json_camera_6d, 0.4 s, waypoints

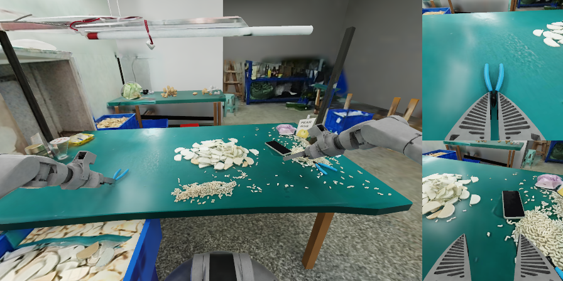R 419 78 859, -26 30 92, 92 -20 33, 106. L -463 189 787, 7 31 95, 100 1 -8, 13. Base. Camera 520, -3 -90 -43
{"right": {"position": [0.419, 0.078, 0.859], "rotation": [-0.285, -0.933, 0.220, 0.923, -0.205, 0.326], "gripper": 0.106}, "left": {"position": [-0.463, 0.189, 0.787], "rotation": [0.037, -0.949, 0.313, 0.997, 0.012, -0.082], "gripper": 0.013}, "base": [0.000, 0.000, 0.000]}

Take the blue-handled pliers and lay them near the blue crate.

{"right": {"position": [0.434, 0.078, 0.867], "rotation": [-0.232, -0.942, 0.242, 0.946, -0.162, 0.279], "gripper": 0.108}, "left": {"position": [-0.462, 0.194, 0.789], "rotation": [0.037, -0.949, 0.314, 0.997, 0.012, -0.081], "gripper": 0.000}, "base": [0.000, 0.000, 0.000]}
